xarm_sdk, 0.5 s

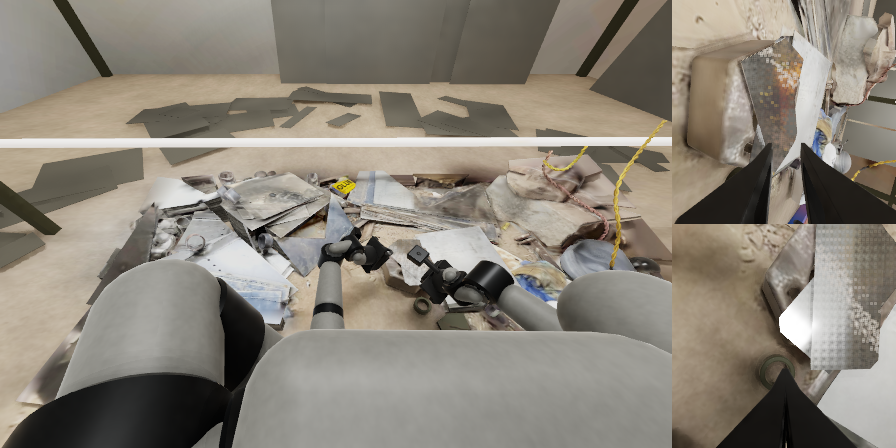R 398 -197 143, 44 15 -88, 66 -72 20, 0. L 504 -110 136, 40 -77 -50, 23 -44 86, 22. Base. Camera 63 59 738, 69 0 -72, 1 -100 0
right.set_servo_cartesian([397.5, -197.0, 143.0, 167.0, -24.8, 47.9])
right.set_gripper_position(0)
left.set_servo_cartesian([504.1, -109.6, 136.0, 120.1, 0.1, 27.6])
left.set_gripper_position(204)
base.move(0.0, 0.0, 0.0)

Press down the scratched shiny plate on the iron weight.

right.set_servo_cartesian([400.7, -197.7, 146.3, 166.4, -25.0, 48.2])
left.set_servo_cartesian([503.6, -109.9, 136.3, 120.0, 0.2, 27.6])
left.set_gripper_position(210)
